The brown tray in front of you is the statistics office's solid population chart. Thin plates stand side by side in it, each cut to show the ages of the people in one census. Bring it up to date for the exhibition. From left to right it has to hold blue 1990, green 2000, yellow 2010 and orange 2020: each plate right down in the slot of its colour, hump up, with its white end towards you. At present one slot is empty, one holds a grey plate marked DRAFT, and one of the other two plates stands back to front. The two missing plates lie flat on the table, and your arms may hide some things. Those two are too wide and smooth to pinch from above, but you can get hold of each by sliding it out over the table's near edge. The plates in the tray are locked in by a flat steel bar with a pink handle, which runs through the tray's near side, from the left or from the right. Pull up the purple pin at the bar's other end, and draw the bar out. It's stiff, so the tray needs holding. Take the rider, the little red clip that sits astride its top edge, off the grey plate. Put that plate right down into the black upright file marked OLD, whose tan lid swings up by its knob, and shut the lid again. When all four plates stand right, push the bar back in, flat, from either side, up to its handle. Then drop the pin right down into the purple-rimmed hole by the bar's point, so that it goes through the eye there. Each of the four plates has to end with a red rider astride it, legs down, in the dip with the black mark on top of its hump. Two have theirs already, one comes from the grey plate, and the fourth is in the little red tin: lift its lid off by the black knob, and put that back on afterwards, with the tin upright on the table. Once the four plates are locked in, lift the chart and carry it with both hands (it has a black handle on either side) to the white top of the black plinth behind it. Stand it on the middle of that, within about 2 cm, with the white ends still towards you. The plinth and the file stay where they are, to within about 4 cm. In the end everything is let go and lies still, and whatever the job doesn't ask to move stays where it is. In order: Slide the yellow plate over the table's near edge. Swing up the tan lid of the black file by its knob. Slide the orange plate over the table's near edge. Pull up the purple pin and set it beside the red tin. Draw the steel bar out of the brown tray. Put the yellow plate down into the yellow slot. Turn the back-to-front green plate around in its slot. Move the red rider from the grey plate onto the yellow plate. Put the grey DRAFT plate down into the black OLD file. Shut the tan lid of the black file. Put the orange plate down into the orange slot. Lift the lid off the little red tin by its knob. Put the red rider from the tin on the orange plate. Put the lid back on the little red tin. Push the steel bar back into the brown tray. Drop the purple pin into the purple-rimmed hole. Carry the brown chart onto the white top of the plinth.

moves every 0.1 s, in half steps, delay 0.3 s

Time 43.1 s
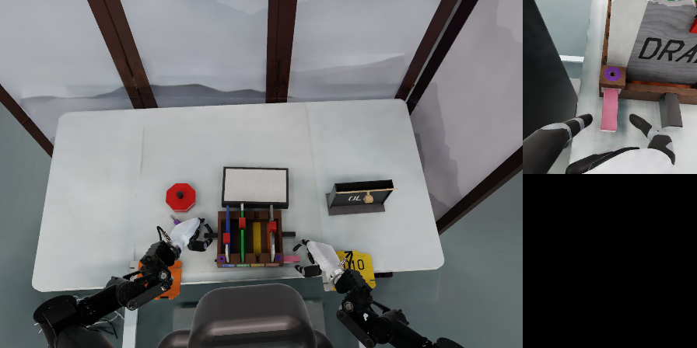C564 R531810331428569498491493599040e604755257 L469812348578563502498500600016e398752277

R498508500
R498504498500500500480
R498500498500500500480
R498500498500500500492
hold
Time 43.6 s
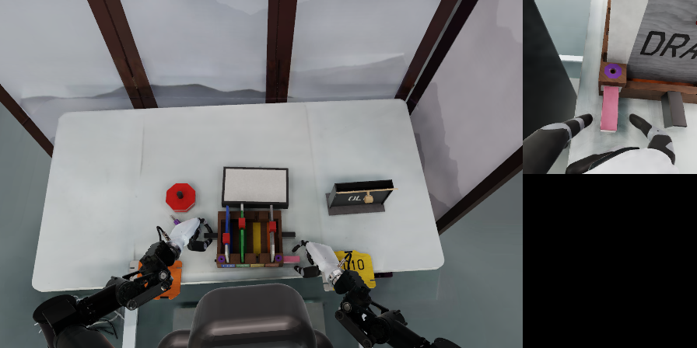C564 R531812331428569498491493599035e603756257 L469812348578563502498500600016e398751277

hold
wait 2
R500500500500500500488
R500500500500500500488
R500500500500500500495
R500500500500500500495
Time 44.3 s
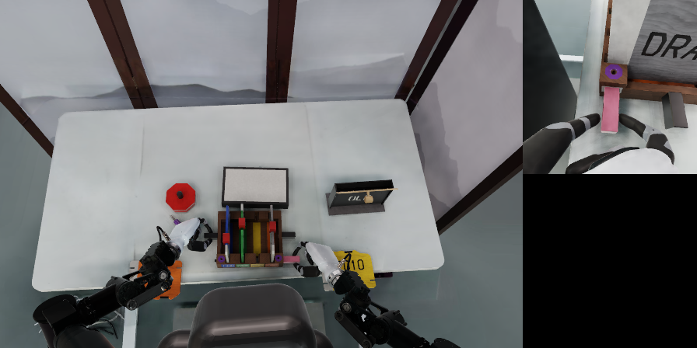C564 R530812331428569498491493599018e603756257 L469812348578563502498500600016e398751277

R500500500500500500495
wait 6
R510500501
R520500502
R532500501
R538502501
R542504504
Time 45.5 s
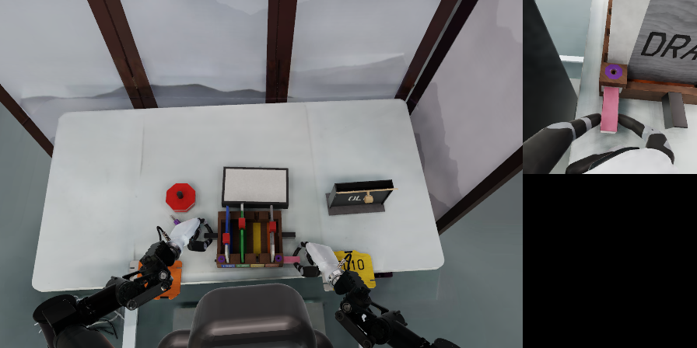C564 R531812331428569498491493599016e603755257 L469812348578563502498500600016e398751277

R540504504 L496500502
R542504504 L496500504
R540504504 L496500504
R540504502 L496500504
R542504502 L494500503
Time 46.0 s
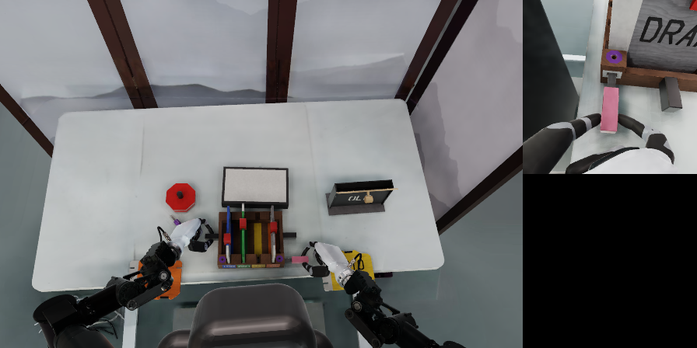C564 R537812331427568498490493599016e607752255 L469812348578563501498500600016e398751277

R534504503 L494500503
R534504503 L496500504
R536502503 L496500502
R542504502 L496500502
R542504502 L496500502
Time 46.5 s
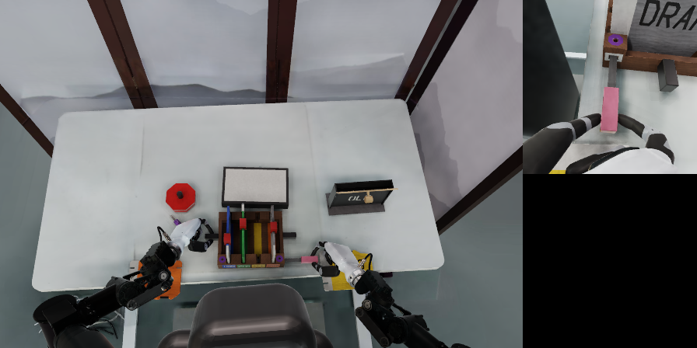C564 R544812331427568498490493599016e609749254 L469812348578563501498500600016e398751277

R534504503
R536504503
R542504504 L496500504
R542504502 L496500502
R540504502
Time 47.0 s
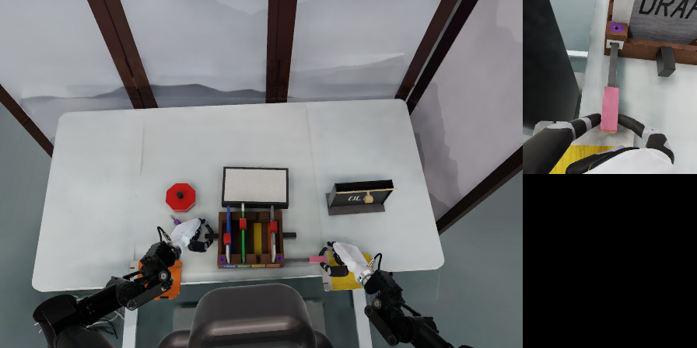C564 R550812331427568498490493599016e611746253 L469812348578563501498500600016e398751277

R534504501
R536504501
R532500499
R536500501
R534502501
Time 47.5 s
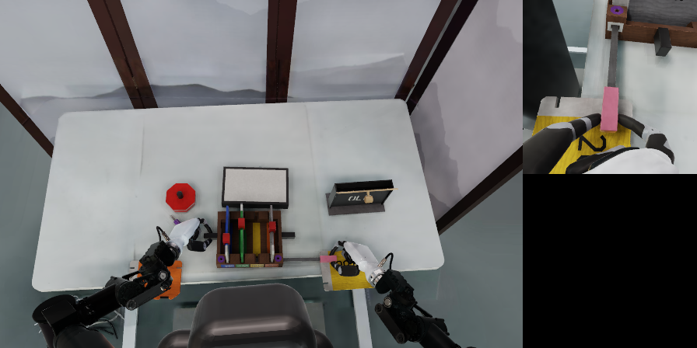C564 R558812332428569498491493599016e613743252 L468812348578563502498500600016e398751277

R526502500
R528500501
R532500501
R536500501
R534500501
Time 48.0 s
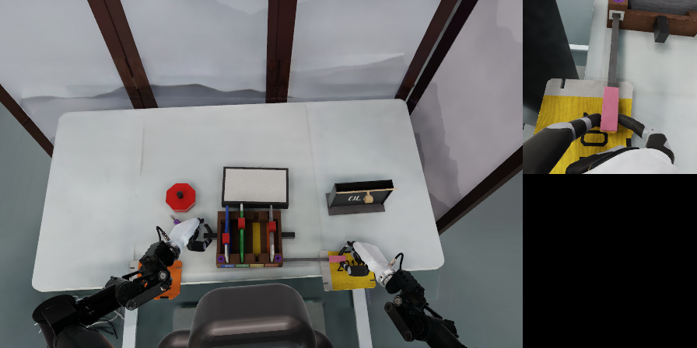C564 R564812332428569498491493599016e614741251 L468812348578563502498500600016e398751277

R526500500
R526500500
R526500500
R528500501
R526498502
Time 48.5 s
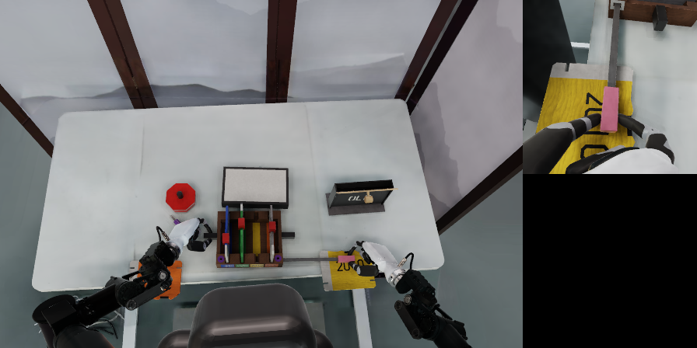C564 R571812332428569498491493599016e615739251 L468812348578563502498500600016e398751277

R524498502
R520498502
R516498501
R516498501
R516498501
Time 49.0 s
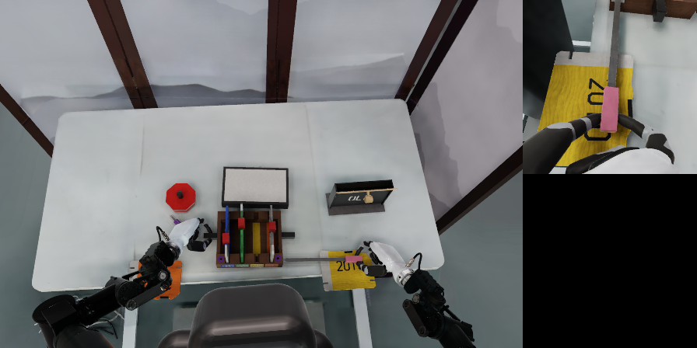C564 R576812332428569498491493599016e615738251 L468812348578563502498500600016e398751277

R516498503
R514498503
R514496503
R512496505
R512496505
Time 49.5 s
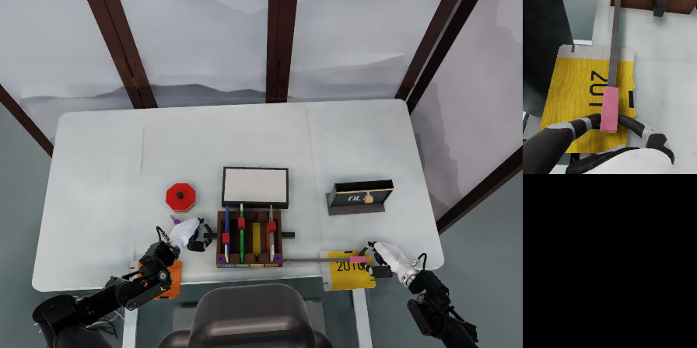C564 R579813332428569498491494599016e615738251 L468812348578563502498500600016e398751277

R510496505
R512496503
R512496505
R512496505
R510494505
